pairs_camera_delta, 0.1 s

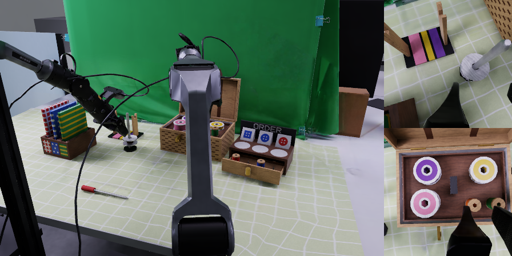R 33 -39 983, 18 70 69, 89 18 -41, 33. L -244 4 1012, 37 58 72, 75 26 -60, 65. Camera 490, 0 -92 -39

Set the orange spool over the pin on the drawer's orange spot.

R: position x=+1 y=+2 z=+2 rotation rx=-0.1 ry=-0.1 rz=-0.2 grip=+1 | L: position x=+0 y=+0 z=+0 rotation rx=-0.1 ry=+0.0 rz=-0.1 grip=+1
